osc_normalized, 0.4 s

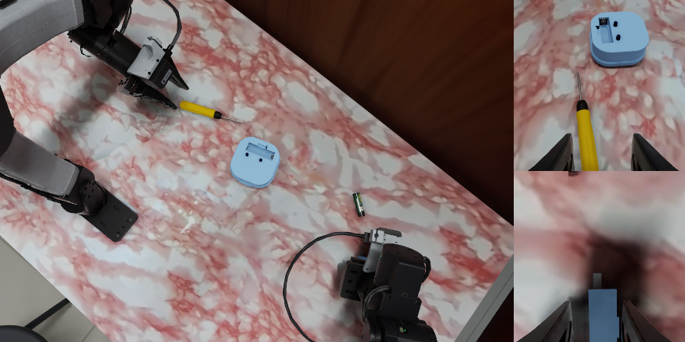R 230 -198 20, 31 15 -94, 44 -90 0, 34. L 264 277 108, 13 -78 -62, -98 -17 2, 40. Camera 150 0 757, 14 10 -99, 61 -79 0

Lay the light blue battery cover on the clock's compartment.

[-0.001, -0.002, -0.018, 0.000, 0.000, 0.000, 0.30, 0.000, 0.000, 0.000, 0.000, 0.000, 0.000, 0.17]
